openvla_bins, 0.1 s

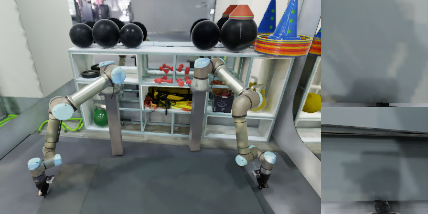R 758 615 1481, 0 89 45, -9 -45 89, 0. L -833 647 1412, 0 91 41, 9 40 -91, 0. Camera 349, 0 -89 -45

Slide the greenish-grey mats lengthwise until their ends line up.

128 128 128 128 128 128 0 131 128 128 128 128 127 0
